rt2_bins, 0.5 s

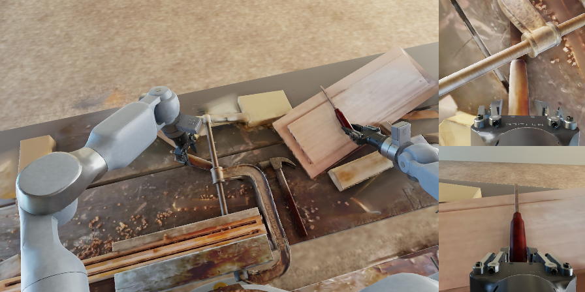R 533 -596 59, 80 13 -59, 16 -99 0, 29. L 558 -16 41, -11 -18 -98, -84 55 0, 56. Camera 107 1 965, 45 -12 -88, -25 -97 0

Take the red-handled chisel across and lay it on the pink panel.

0 128 128 128 128 128 128 102 128 126 119 126 128 127 215
